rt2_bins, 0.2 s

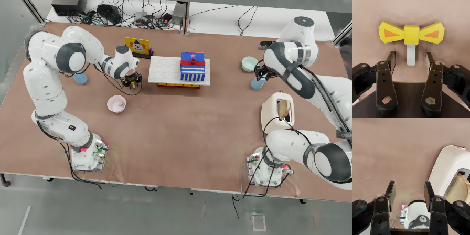R 335 -416 347, 0 0 -100, 20 -98 0, 40. L 437 327 16, -1 0 -100, 47 -88 0, 45. Camera -292 -4 1190, 40 2 -92, 8 -100 2

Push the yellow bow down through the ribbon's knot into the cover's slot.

0 128 128 128 128 128 128 136 128 128 128 128 128 128 133
